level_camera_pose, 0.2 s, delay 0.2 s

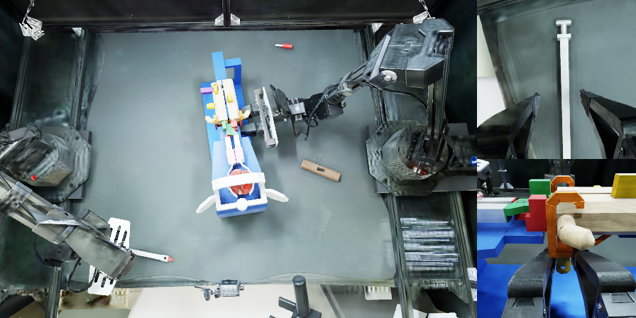R -19 728 274, -98 1 -20, -20 -3 98, 13. L -299 758 -34, -44 90 4, 18 4 98, 44. Camera 812, 1 97 25, 100 -1 0
R495682319402501480480497598013 L425689241456590504518504598044

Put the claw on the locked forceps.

R495683319402501480480498598000 L425690241456590504518504598044
